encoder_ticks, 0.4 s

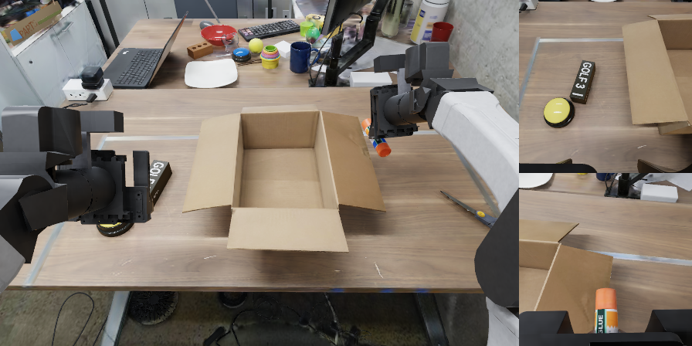R joints 1 123 116 -35 -6 -5, 566 -231 169, 74 12 -67, 14 -99 -1, 24. L joints -1 72 71 -41 1 0, 334 243 220, 73 -3 -68, -3 -100 1, 74. Camera 22 21 634, 68 1 -73, 0 -100 -2
2054,3452,3372,1648,1975,1997,24,2040,2867,2851,1577,2060,2049,74

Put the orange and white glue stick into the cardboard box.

2170,3407,3402,1601,2100,2097,0,2040,2867,2851,1577,2060,2049,74
